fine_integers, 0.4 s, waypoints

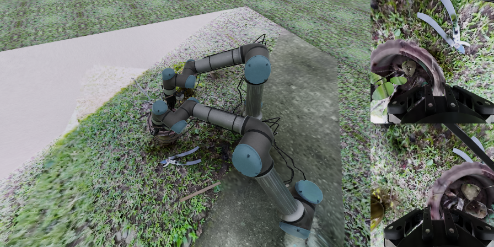R 545 -406 167, -1 1 -100, 60 80 0, 28. L 663 -249 162, 11 -26 -96, 62 77 -14, 29. Camera 645 492 1130, -13 -62 -78, -98 21 0
54542,-40626,16664,-9828,-29689,-68,2812,66303,-24911,16236,9497,27786,-3096,2939

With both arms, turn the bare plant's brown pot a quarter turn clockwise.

52920,-38644,16864,-12880,-28621,-16,2,67589,-25594,16836,12323,26725,-3459,12
